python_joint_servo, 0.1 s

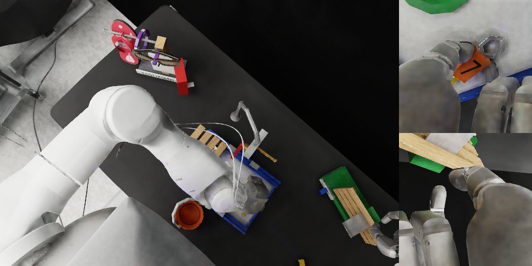R joints 107 -66 -31 83 -75 5 -10, 535 -359 196, 10 26 -96, -94 34 0, 14, tips -39 -87 192, -35 -105 191, -19 -80 96, 0 -82 92, 20 -87 81. L joints 91 -9 -39 87 -119 8 -16, 368 -83 42, 23 12 -97, 49 -87 1, 20, tips -41 86 194, -40 114 195, -17 78 100, 1 80 93, 21 83 84. Camera 261 25 998, 15 14 -98, 68 -73 0
right.servo_j([1.863, -1.156, -0.535, 1.456, -1.301, 0.093, -0.166])
right.gripper.move(0.014)
right.move_thumb(-0.039, -0.087, 0.192)
right.move_index(-0.035, -0.105, 0.191)
right.move_middle(-0.019, -0.080, 0.096)
right.move_ring(0.000, -0.082, 0.092)
right.move_little(0.020, -0.087, 0.081)
left.servo_j([1.594, -0.152, -0.683, 1.513, -2.074, 0.142, -0.272])
left.gripper.move(0.020)
left.move_thumb(-0.041, 0.086, 0.194)
left.move_index(-0.040, 0.114, 0.195)
left.move_middle(-0.017, 0.078, 0.100)
left.move_ring(0.001, 0.080, 0.093)
left.move_little(0.021, 0.083, 0.084)

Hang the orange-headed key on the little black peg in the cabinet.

right.gripper.move(0.017)
right.move_thumb(-0.039, -0.088, 0.192)
left.servo_j([1.621, -0.169, -0.672, 1.553, -2.063, 0.162, -0.274])
left.gripper.move(0.000)
